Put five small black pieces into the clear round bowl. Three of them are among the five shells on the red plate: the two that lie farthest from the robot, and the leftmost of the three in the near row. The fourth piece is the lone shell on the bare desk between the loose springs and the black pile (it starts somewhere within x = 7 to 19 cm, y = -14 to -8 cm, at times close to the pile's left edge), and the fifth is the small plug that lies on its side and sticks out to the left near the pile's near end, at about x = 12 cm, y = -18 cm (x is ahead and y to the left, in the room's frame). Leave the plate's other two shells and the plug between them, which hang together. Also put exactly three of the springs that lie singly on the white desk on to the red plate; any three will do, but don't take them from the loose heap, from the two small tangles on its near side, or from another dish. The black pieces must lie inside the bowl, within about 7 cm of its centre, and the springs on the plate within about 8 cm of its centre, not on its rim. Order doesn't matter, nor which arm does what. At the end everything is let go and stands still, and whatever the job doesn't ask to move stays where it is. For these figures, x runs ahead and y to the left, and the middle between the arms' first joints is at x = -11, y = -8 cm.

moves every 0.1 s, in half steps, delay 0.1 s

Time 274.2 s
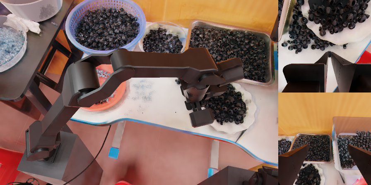C561 R600607348513562577599496487087 L538668333510597521529517406004

hold
L502498510499500498496
L502494547499504494496
L498490596500508487496
L488484636504512480496
L473478662510514478496
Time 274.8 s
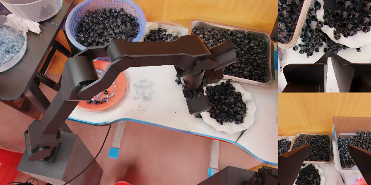C561 R600607348513562577599496487087 L538667346517596521527516405004

L457472674515514480496
L444468671519514480496
L440468651521512484496
L444472618519510489496
L462482570513506494496
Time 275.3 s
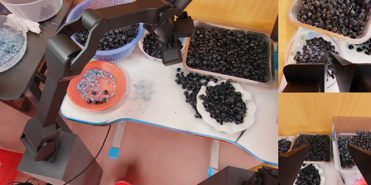C561 R600607348513562577599496487087 L525661387534589530519525405004

L485490529507504497496
L500498504
hold
hold
hold
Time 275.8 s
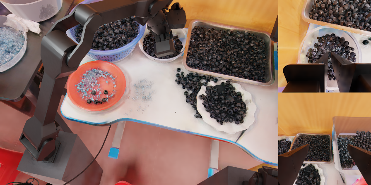C561 R600607348513562577599496487087 L521660393536587533518528406004

L496506506499506507496
L492516512500510513496
L490522516501512517496
L490522516502512519496
L490522516500512520496
L491522515501514517496
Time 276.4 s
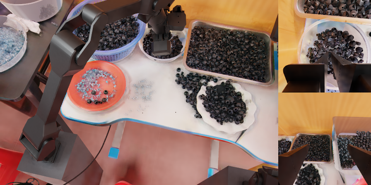C561 R600607348513562577599496487087 L520664396529591530506530405004

L492526512501514517496
L492526512502512519496
L495522509500512520496
L498520505500514520496
L497516503501508511496
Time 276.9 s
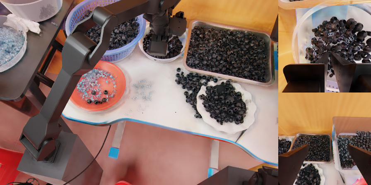C561 R600607348513562577599496487087 L518670399517595527490529405004

L499512503
L499506503500500500514
L500500500500500500512
L501494497500500500510
L499488498
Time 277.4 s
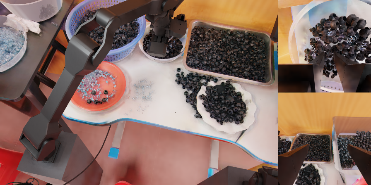C561 R600607348513562577599496487087 L518671399515595527486530406017

L503482497498494492500
L504476494500488485500
L507476490500486480500
L507476490500488480500
L507476490498488481500
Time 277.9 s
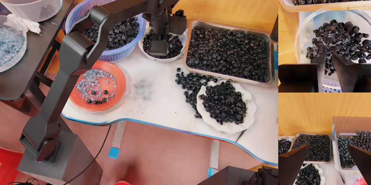C561 R600607348513562577599496487087 L518667398522593528495530405014

L508478490499486483500
L508478488499486483500
L509478487500486480500
L510480484500488480500
L509480485500488480500
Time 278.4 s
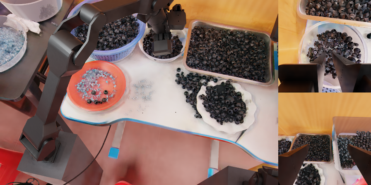C561 R600607348513562577599496487087 L520662394532589531511529405014

L505488491499492489500
L503494497
hold
hold
hold
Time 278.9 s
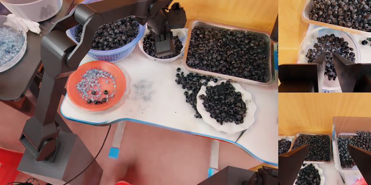C561 R600607348513562577599496487087 L522660393537587533518528406014

hold
L499502489498498501500
L494508459490494502500
L484518417479490507500
L472522381472484511500
L456528357468480517500
L437532344468476521500
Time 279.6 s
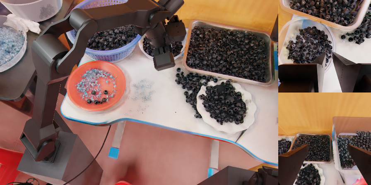C561 R600607348513562577599496487087 L518662374529593522524515404014

L421532343470474525500
L411530350475474527500
L407526365479476527500
L411522389485478525500
L427518419490484520500
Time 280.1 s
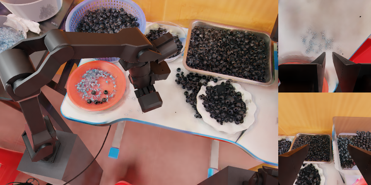C561 R600607348513562577599496487087 L498668336505600505542502409014

L455510455495490513500
L481504482498496505500
L495500498
hold
hold
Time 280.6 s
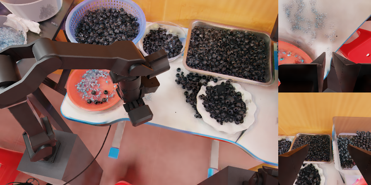C561 R600607348513562577599496487087 L491669328497600502548503412014

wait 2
L500512500
L499522498500502500500
L500528500
L500526500500504500500
L500518500
L500514500
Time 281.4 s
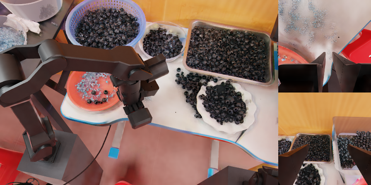C561 R600607348513562577599496487087 L490674328498600502546503411014

L500516500500502500500
L502512499
L500510500
L500510500
L500508500500500500485
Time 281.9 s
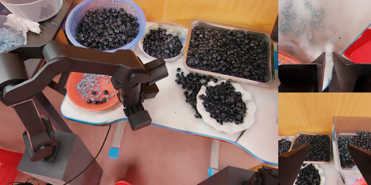C561 R600607348513562577599496487087 L490677328498600502545503411014

L500502500500500500485
L498502501500500500495
hold
L497502503
L497496503
L497488503
L497480503
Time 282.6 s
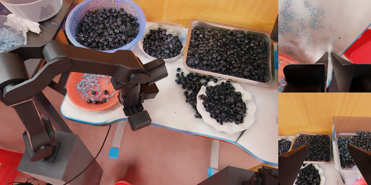C561 R600607348513562577599496487087 L490677328498600502545503411004

L498474505
L495474509
L492476510
L494486507
L499496503
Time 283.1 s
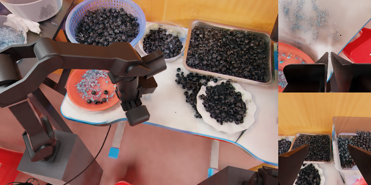C561 R600607348513562577599496487087 L489671330498600502545503411004

hold
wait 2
L494494507505496497496
L489486514508492494496
L485486520510488493496
L483490521510488493496
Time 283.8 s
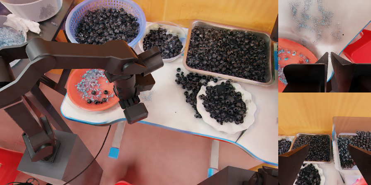C561 R600607348513562577599496487087 L488670331500600506548505412004

L481496522511490495496
L481498522510490493496
L481500522512488492496
L481500522512488492496
L483502521511490495496
